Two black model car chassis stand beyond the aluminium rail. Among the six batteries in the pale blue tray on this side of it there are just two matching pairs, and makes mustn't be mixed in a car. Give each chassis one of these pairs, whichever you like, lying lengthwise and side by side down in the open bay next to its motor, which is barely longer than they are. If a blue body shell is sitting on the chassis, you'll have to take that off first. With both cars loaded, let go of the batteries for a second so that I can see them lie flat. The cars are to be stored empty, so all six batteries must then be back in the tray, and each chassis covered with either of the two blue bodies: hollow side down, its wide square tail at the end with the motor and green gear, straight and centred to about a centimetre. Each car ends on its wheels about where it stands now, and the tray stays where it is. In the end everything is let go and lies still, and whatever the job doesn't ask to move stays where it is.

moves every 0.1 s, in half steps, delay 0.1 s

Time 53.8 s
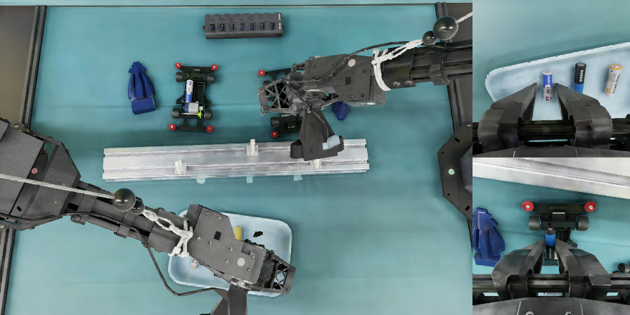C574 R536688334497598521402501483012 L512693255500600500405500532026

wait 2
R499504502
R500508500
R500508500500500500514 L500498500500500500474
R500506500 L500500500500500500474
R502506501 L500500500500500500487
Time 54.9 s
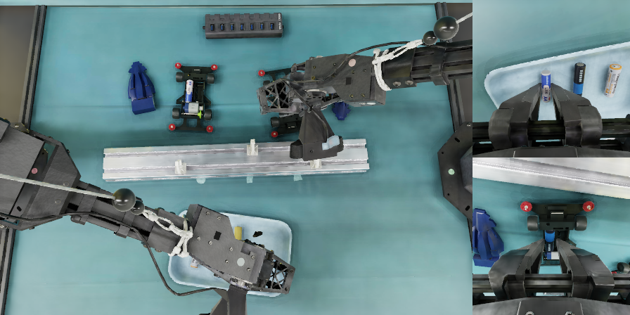C574 R535688334496598521401500483016 L512693255500600500405500532011

R501504503
hold
R496492504 L505490498
R488480505 L508480497
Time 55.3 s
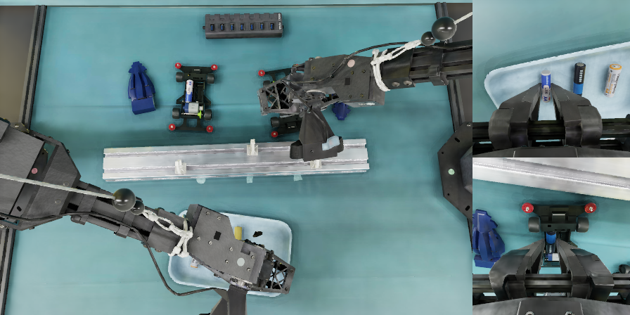C574 R536689334497598521401501483016 L512693255499600500405499532011

R486462506 L511460496
R486448506 L516446495
R487422503500502504500 L513420497497498496490
R488402501499506506500 L506398501496496496490
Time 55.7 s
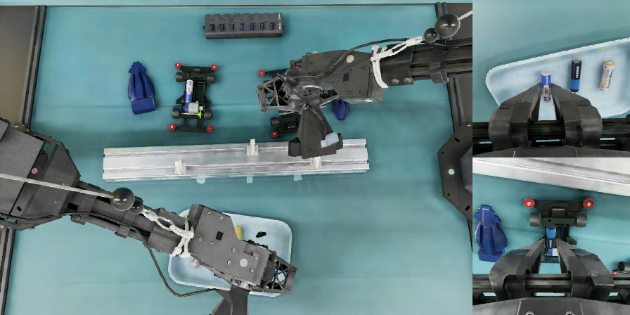C574 R535685334500598520401503484016 L511690255496600501405496532011

R496382478497510505500 L485378526492494494490
R502370456497512505500 L462370548492492494490
R507404405495516506500 L437394589491488496490
R511442362493518505500 L420426619490486497490
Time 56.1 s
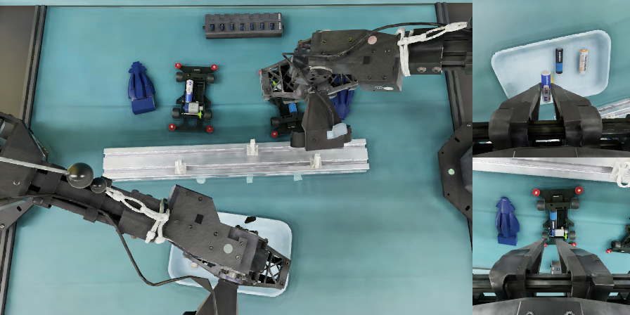C574 R537668330501598518400503491016 L506673259496600498405497531011

R509486339491518504500 L424454643490482497490
R511512331488518501500 L433470652490482497490
R493524335488520501510 L451482659489482499490
R477530341488520501510 L466486662489482499490
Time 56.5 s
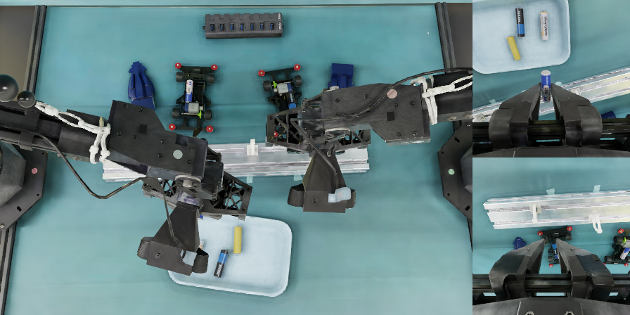C574 R537665303501599513400500505017 L493666282497600492403499524011

R448536350490520502506 L480492665489480499490
R419532358489520504500 L486494665489482499490
R394530373489520504500 L491502665490484502490
R379528385488520505500 L499510667490484502490
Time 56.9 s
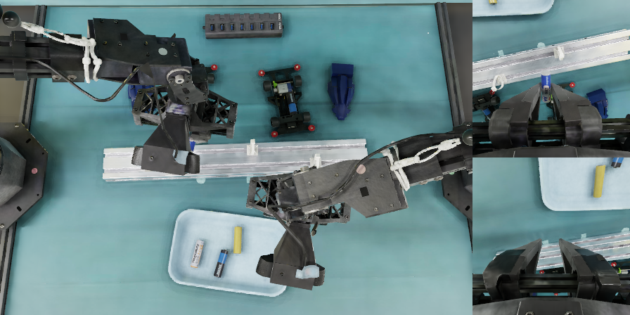C574 R529672278502600507402501518025 L488665310498599485401500515011

R377528407490518506500 L504536648491484500490
R381528420491516504500 L505558628494486499490
R402526437493510505500 L504572585496490500490
R420528451495508506500 L508576555496494498490
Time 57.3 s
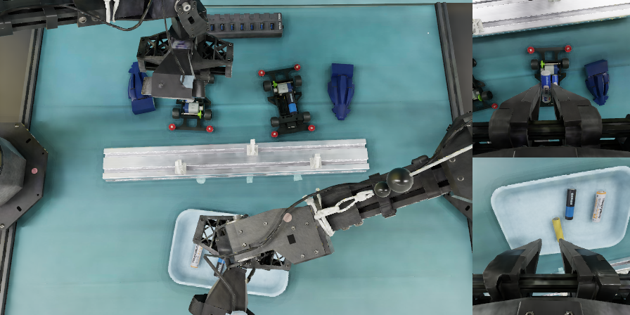C574 R509680264502600503404501529025 L487672333498598480400499507011

R446520464496504507500 L507562526
R466518474 L506548514
R480500481 L500530509
R485490486497500505500 L496516507
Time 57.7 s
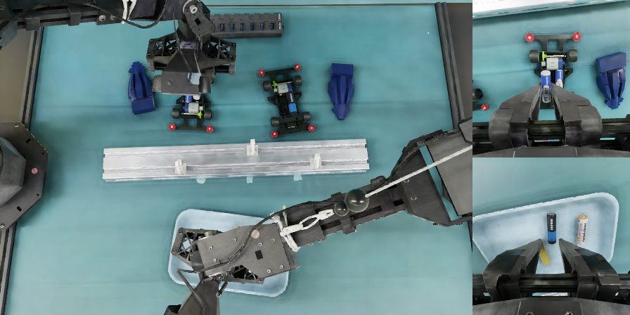C574 R502687260502600502405501532025 L489682337499598479400501506011

R489484486497500505500 L497508505
R491480487497500505500 L496506507
R490480488497500505500 L496506507
R493482487 L496506507
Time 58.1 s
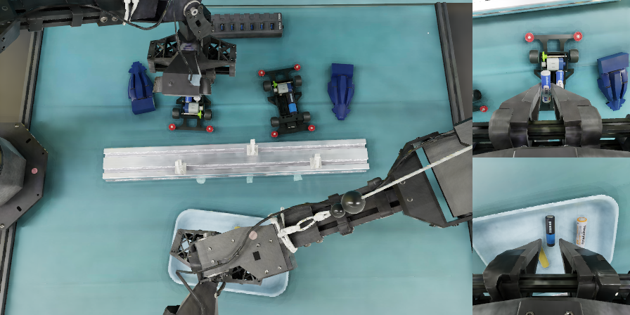C574 R501688259502600502405501532025 L489682338499598479400501506011

R492482489 L497504505
R495488493
R495490497
R498492499
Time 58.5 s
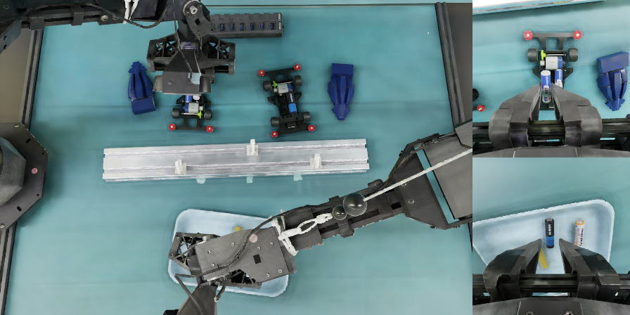C574 R501687258501600501405500531025 L488683338499598479400500505011

R498492499
R498492499
R497494501
R498494499
R499494502
R498494499
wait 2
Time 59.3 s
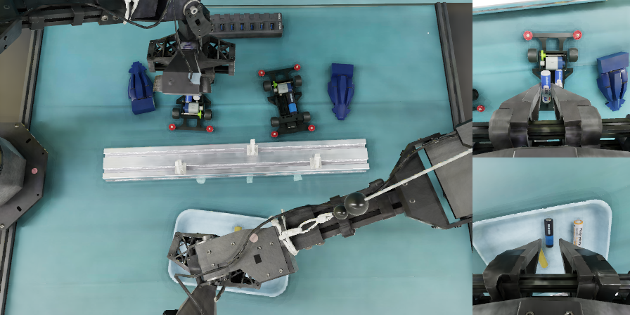C574 R500686258500600501405500531025 L488683338499598478400500505011

hold
R505510498 L501508503
R510522498 L500518504
R511530496 L499522506
R513538497 L498522504
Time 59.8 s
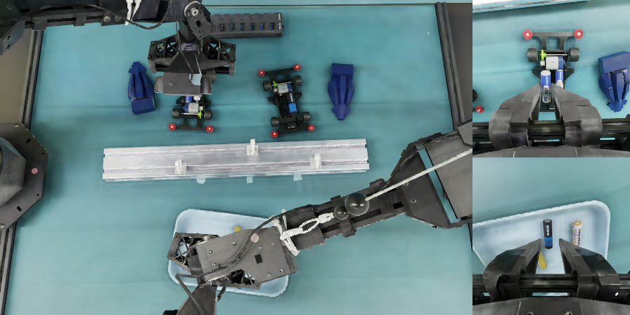C574 R500686258498600500405498532025 L489685339499598479400500505011

R512532499 L497518501
R513532502 L498514499
R508530502501500494500 L500508504
R504528500501500494500 L502504510
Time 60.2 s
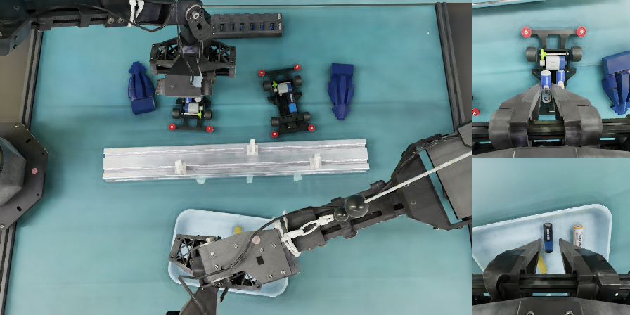C574 R500688257497600500405497532025 L489688339499598479400500505011

R506528501501500494500 L500502509
R505528503501500494500 L503498508
R505528503503500495500 L504496504
R507528504503500495500 L504494504
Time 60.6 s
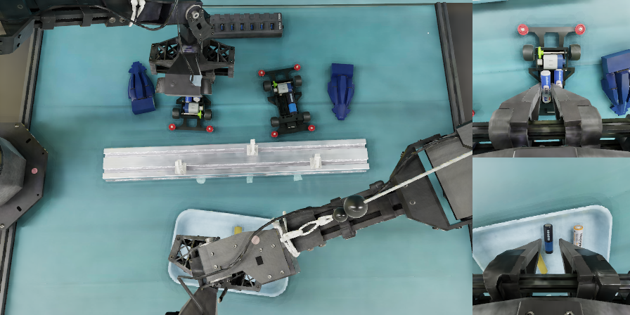C574 R500688257497600499405498532025 L488689340498598478400500505011

R507528504503500495500 L505494503
R507526504503500495500 L505494503
R505522503 L504496504
R504514502 L504496502
R502506501
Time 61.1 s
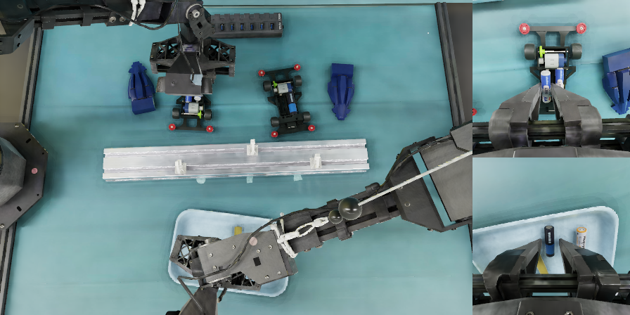C574 R500691257499600500405499532025 L489688340499598478400500505011

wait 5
L502502501
L502506501
R501500498500500500474 L501506498500500500514
R501500498500500500474 L500506500
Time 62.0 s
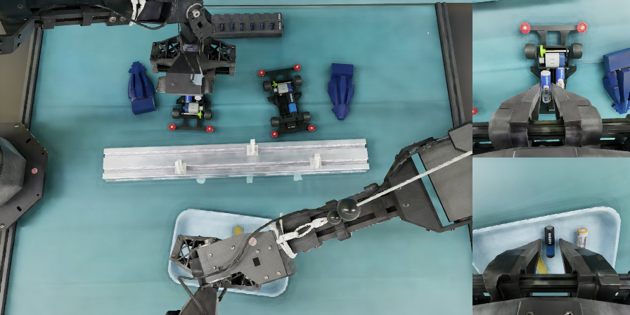C574 R500691257500600501405499532019 L489688340499598478400500505012

R501502498500500500487 L501504498
R500500500500500500487 L500504500500500500492
R500500500500500500487 L500504500500500500491
L498504499499500502494
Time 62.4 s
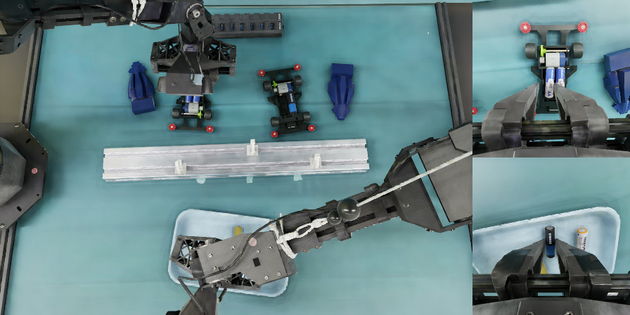C574 R500691257499600501405499532013 L489688340499598479400501505019

hold
hold
hold
R496490500 L504490502
R490480497 L510480503
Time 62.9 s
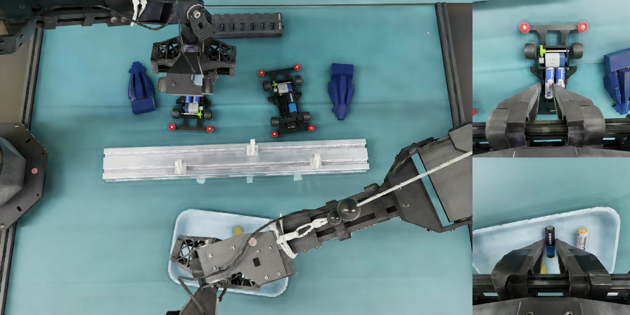C574 R500691257500600501405499532013 L489689340499598478400500505015

R489462495 L509464504
R490450497 L507452504
R494432504499496502490 L497454496512496486500
R497412510501494503490 L488456492523494471500
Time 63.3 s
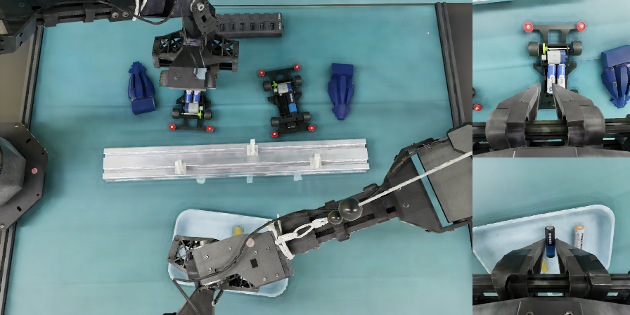C574 R500687257502600501405501532013 L490685341498598478400500506015

R508398542503490504490 L481462488529496465500
R517392573502486505490 L479472483529498465500
R533408613504484504490 L483486485522498475500
R545434641508484502490 L487500487514500485500
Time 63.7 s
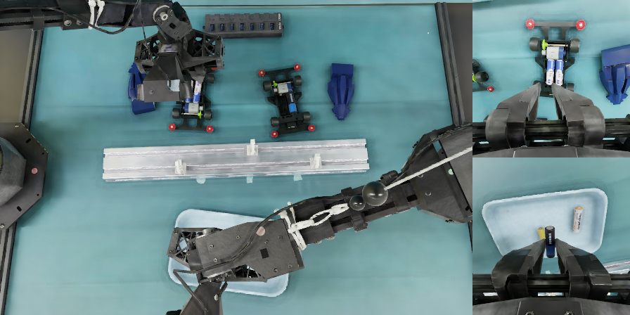C574 R503674263502600503403501524013 L487679341517598494402518504015

R555452653509482500490 L488504487505500494500
R558460652509480500490 L494500490
R560466649510480503490 L496498491
R560470649511478501490 L497498492
